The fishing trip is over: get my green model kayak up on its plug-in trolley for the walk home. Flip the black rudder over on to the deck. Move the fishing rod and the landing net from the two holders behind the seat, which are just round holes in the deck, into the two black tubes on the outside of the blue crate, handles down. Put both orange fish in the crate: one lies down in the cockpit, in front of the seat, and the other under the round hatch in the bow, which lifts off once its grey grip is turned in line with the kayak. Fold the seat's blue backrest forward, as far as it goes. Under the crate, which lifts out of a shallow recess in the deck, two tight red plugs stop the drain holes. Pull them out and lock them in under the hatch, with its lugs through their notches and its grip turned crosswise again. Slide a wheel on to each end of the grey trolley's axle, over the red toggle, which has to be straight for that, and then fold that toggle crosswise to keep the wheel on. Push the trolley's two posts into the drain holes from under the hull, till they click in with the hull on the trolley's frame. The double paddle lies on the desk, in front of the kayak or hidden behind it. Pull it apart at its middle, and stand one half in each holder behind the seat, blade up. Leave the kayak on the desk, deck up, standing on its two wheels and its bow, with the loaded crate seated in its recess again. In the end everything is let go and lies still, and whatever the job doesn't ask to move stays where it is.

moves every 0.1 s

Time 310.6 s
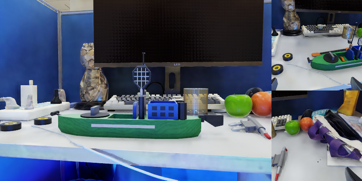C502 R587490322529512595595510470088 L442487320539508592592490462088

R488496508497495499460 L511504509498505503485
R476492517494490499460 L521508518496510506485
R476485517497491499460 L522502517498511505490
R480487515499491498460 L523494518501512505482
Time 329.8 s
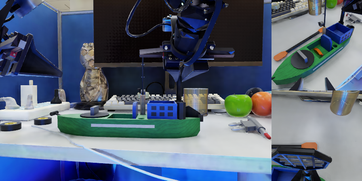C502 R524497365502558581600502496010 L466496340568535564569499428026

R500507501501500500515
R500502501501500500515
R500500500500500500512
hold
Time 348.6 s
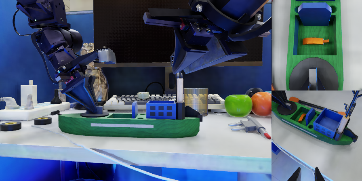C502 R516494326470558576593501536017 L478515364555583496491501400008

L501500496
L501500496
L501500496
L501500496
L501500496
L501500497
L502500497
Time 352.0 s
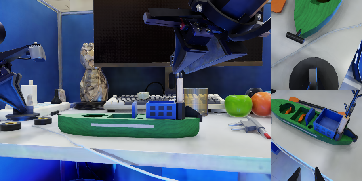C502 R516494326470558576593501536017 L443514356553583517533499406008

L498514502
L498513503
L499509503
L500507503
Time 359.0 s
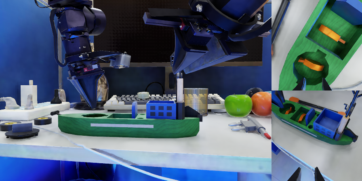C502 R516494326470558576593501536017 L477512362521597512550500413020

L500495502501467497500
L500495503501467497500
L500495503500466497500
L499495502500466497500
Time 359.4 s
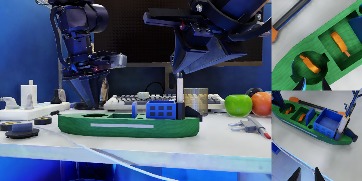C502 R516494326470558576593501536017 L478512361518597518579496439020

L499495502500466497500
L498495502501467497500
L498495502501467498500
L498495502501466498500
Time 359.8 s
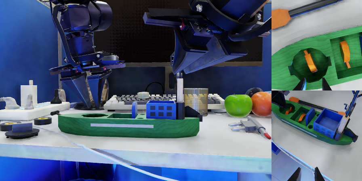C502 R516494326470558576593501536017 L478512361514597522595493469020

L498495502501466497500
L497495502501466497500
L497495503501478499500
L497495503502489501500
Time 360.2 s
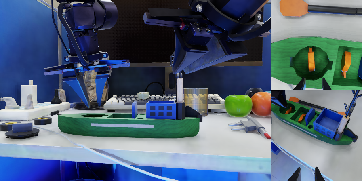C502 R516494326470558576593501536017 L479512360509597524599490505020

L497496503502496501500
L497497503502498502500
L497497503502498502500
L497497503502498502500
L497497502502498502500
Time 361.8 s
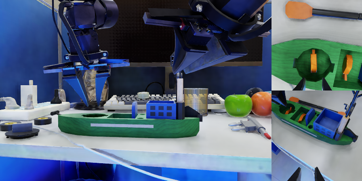C502 R516494326470558576593501536017 L478511361506596526599491508020

L500513506
L500517507
L499516506500502500500
L500511503
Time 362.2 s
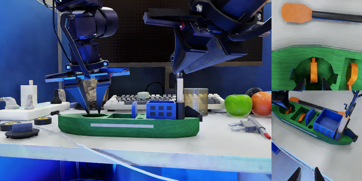C502 R516494326470558576593501536017 L478516363506596527599491507020

L501509503
L501509502
L501511502
L500511502
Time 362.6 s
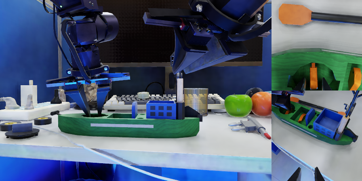C502 R516494326470558576593501536017 L478518364507596527599491507020

L501511502
L501509502
L501505501
L500503500
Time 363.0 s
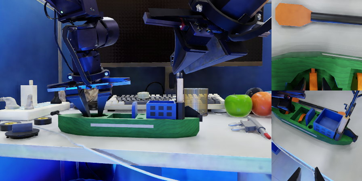C502 R516494326470558576593501536017 L478520365506596527599491507020

L500502500500501500480
L500502500500501499480
L500502499499501499491
L500502499499501500492
L500502499499501500492
L500502499
L500502499
L500502499
L500502500
L500502499
L500502499
L500502499
L500502499
L500502500
L500502500
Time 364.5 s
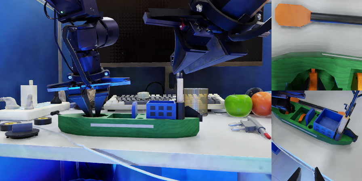C502 R516494326470558576593501536017 L478520365507596527599491506009

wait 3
L499489496
L498476492
L502471492503508498492
L509470497507517495492
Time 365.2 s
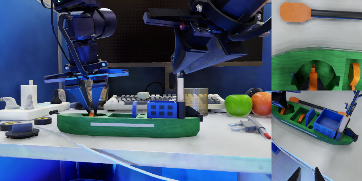C502 R516494326470558576593501536017 L478515363509596527600490501009

L513476499509526493492
L515480501510530492492
L515481502511531492492
L516480502512532492492
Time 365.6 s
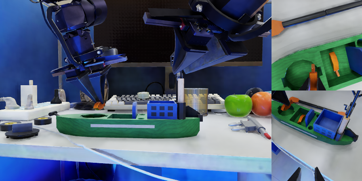C502 R516494326470558576593501536017 L481510362526592529594483470009

L517480501512532492492
L517480502512532492492
L517480501512532492492
L517480500513533491492
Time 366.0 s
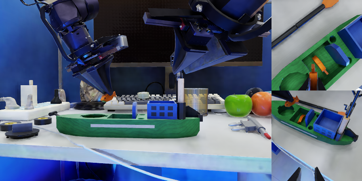C502 R516494326470558576593501536017 L487505362547585525570481431009

L519482501513533491492
L519485500512533491492
L523487498510530492492
L526488496509527493492
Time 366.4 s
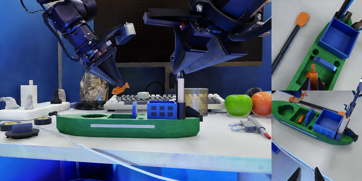C502 R516494326470558576593501536017 L493501364562577515538486409009

L531491495508525494492
L534494493507524494492
L534496493507523494492
L534496493507522493492
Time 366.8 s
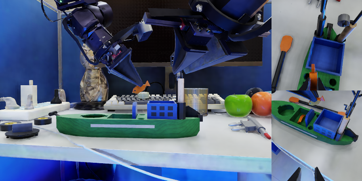C502 R516494326470558576593501536017 L504501363569572502511493401009

L534496494507522493492
L534496494506522493492
L522496493503515495492
L509495493501508497492
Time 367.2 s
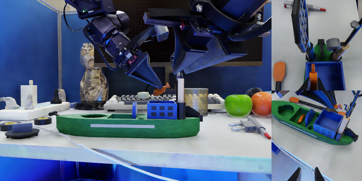C502 R516494326470558576593501536017 L514502363572569491489499401009

L502503496500503498492
L502513498
L502521498
L503521499
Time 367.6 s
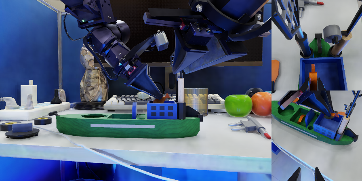C502 R516494326470558576593501536017 L513509362572569490488498401009

L503510500501501497492
L503500500501501497492
L503495500
L502495499
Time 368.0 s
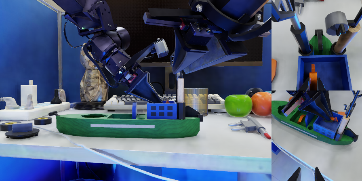C502 R516494326470558576593501536017 L514511362572569490488499401009

L502495499
L502495499
L502495499
L502495499
L502495499
L501495499
L501495500
L501495500
L501495499
L501495499500500499514
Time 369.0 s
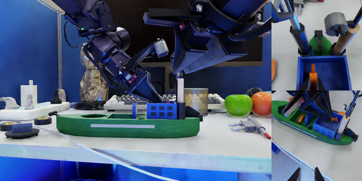C502 R516494326470558576593501536017 L514511362573568490488499401010

L501495500500500499513
L501495500500500499510
L500497501
L500497501
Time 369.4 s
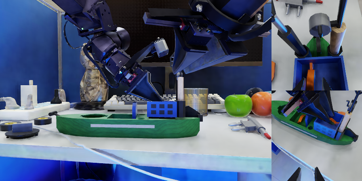C502 R516494326470558576593501536017 L514511362573567489487498401020

L500497501
L495485502
L490473502
L486474501499490502500
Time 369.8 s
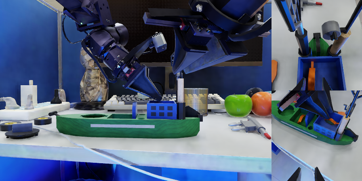C502 R516494326470558576593501536017 L512507362573568490489498401020

L486482500496481504500
L487494500492473507500
L488500501491469508500
L488501501491467508500
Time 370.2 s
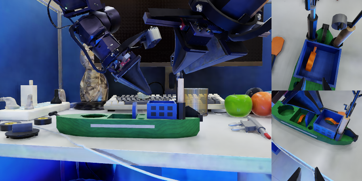C502 R516494326470558576593501536017 L506506360567574505520489403020

L488500501491467507500
L487500501491466507500
L485501501491466507500
L485501501491466508500
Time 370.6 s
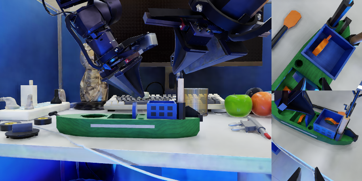C502 R516494326470558576593501536017 L502507359553582521557483420020

L485501500491466508500
L483503498491466508500
L482503497491466508500
L482503498491466508500
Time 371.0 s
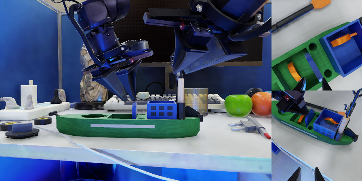C502 R516494326470558576593501536017 L497508358534590528585483450020

L482502498491466508500
L482504498491466509496
L481506496490466510500
L486504497494478507500
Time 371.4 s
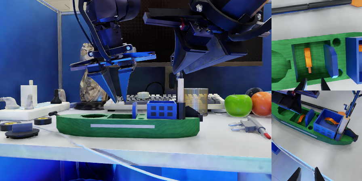C502 R516494326470558576593501536017 L492509357515595527598489487017

L491501499498489504500
L496500501500496502500
L497499502501498502500
L497499502
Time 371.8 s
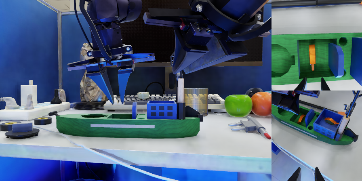C502 R516494326470558576593501536017 L491509356512596526599489492017

L497499502
L497499502
L497499502
L497499502
L497499502
L497500502
L497500502
L498499501
L498499501
L498499501
L498499501
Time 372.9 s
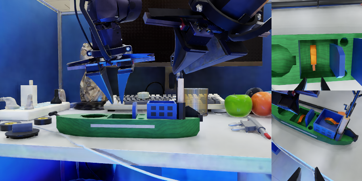C502 R516494326470558576593501536017 L491509357511596526599490493017

L498499501
hold
hold
hold
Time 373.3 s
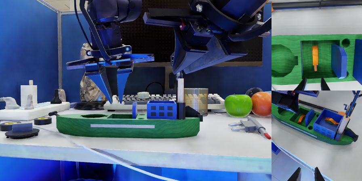C502 R516494326470558576593501536017 L491509357510596527599491493017

hold
L502509504503499499500
L503516508505499499500
L503515508504500499500
L503512508504500499500
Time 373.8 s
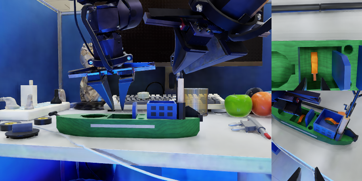C502 R516494326470558576593501536017 L491513359511594531599491494017

L502513506
L501513505502500500500
L501511504
L500509504
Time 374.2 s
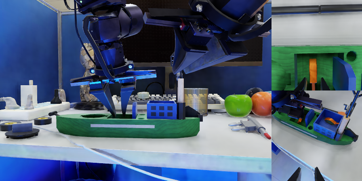C502 R516494326470558576593501536017 L492517360511594533599490494017

L500509504
L499510504
L500510503
L500508502
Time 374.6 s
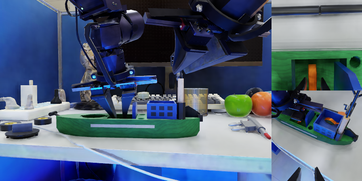C502 R516494326470558576593501536017 L492520361511594533599490494017

L499505501
L499503501
L499503501501501500483
L499502501501501500483
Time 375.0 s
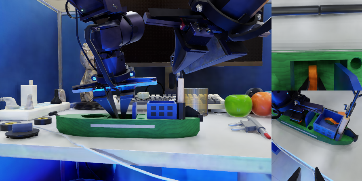C502 R516494326470558576593501536017 L492520361511594533599490494010

L499502501500500500491
L498502500500500500491
L498502500500500500491
L498502501
L498502501
L499502500
L499502500
L498502500
L498502501
L499502500
L498502500
L498502500
L499502500
L499502501
L498502500
L498502500
L497489496
L495477491
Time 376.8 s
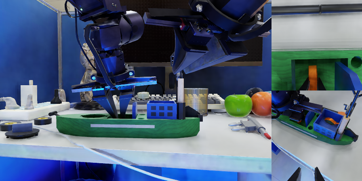C502 R516494326470558576593501536017 L492519360511594533599491494009

L496472492503509499491
L499474497506518496491
L501481500507527494492
L503484503508532493491
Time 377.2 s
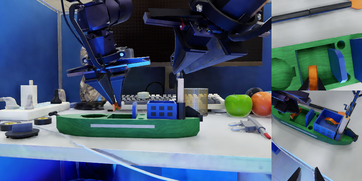C502 R516494326470558576593501536017 L491511359520592535597488477009

L505483504510534493492
L506482503510535492492
L508482502510535492492
L507483502511535491492
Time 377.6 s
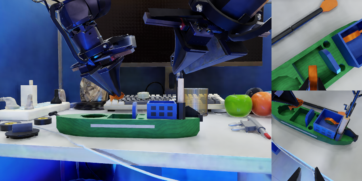C502 R516494326470558576593501536017 L491506361543585530576484437009

L508485500511535491492
L510484500511535491492
L514485499510533492492
L516488496509532492492
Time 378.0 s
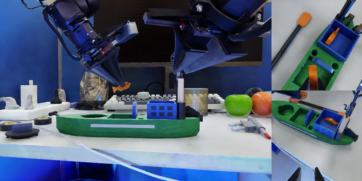C502 R516494326470558576593501536017 L493501362561577520544488411009

L522493492507529493492
L529494491507527493492
L535497489506525493492
L537499486506525493492
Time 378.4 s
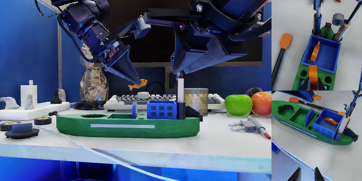C502 R516494326470558576593501536017 L503500361569572506515494401009

L537500486505524493492
L536499487505524493492
L523498490503516494492
L510498493501508496492
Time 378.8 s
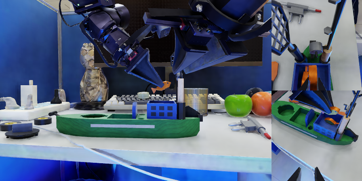C502 R516494326470558576593501536017 L513501358572569494493499400009

L502506497500503497492
L502516498500502497492
L502524498499502497492
L502525499500502497492
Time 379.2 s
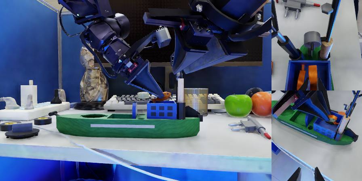C502 R516494326470558576593501536017 L513508357572569493492499400009

L502514499500502496492
L502503499500502496492
L503496499500502496492
L503496498499502497492
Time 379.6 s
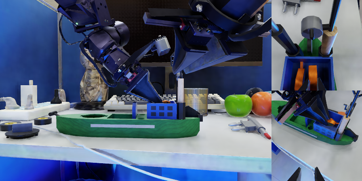C502 R516494326470558576593501536017 L513511358572569494492499400009

L503496498499502497492
L502497497499502497492
L502498497499502497492
L502498497499502497492
L502498497499502497492
L502498497499502497492
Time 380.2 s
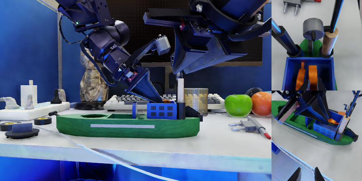C502 R516494326470558576593501536017 L513510358572569494492499400009

L502498497499502497492
L501499498
hold
hold
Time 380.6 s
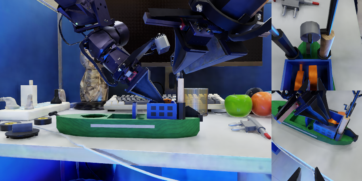C502 R516494326470558576593501536017 L514510357574567492490499400009

hold
hold
L500500500500500500514
L500500500500500500513
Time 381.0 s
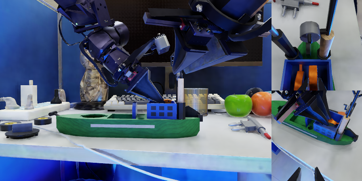C502 R516494326470558576593501536017 L514510357574567492490499400011

L500500500500500500510
hold
hold
hold
L495488501
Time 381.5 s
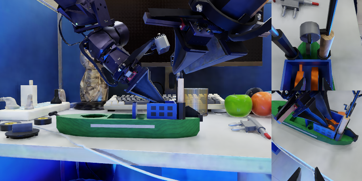C502 R516494326470558576593501536017 L514510357574567492490499401021

L490477501
L487479503500501497540
L487485505501501495540
L488494504500501495540
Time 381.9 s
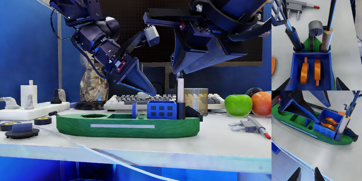C502 R516494326470558576593501536017 L509506359576565491490498401059

L491496503500501496522
L493494503501501496510
L494494502501501496500
L493495502500501496500
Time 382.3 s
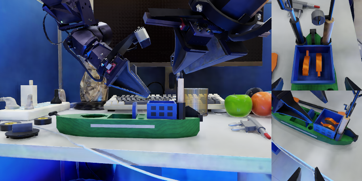C502 R516494326470558576593501536017 L506506360578561490489498401074

L494494503501501496500
L496494502501500497500
L498495500
L500495499
